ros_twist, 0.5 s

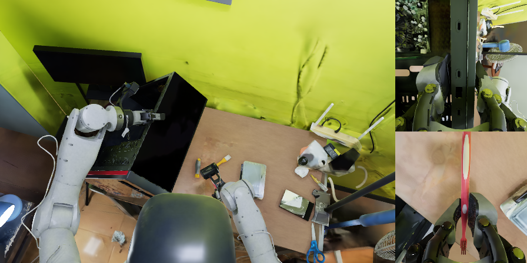R 404 -101 90, 27 21 -94, 60 -80 -1, 9. L 566 141 390, 39 -74 -54, -14 -63 76, 28. Camera 70 -29 1368, 42 3 -91, 9 -100 1

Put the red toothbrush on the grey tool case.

right_twist: {linear: {x: 0.049, y: -0.117, z: 0.009}, angular: {x: 0.00, y: 0.00, z: -0.48}}
right_gripper: {position: 0.000}
left_twist: {linear: {x: 0.000, y: 0.000, z: 0.000}, angular: {x: 0.00, y: 0.00, z: 0.00}}
left_gripper: {position: 0.000}
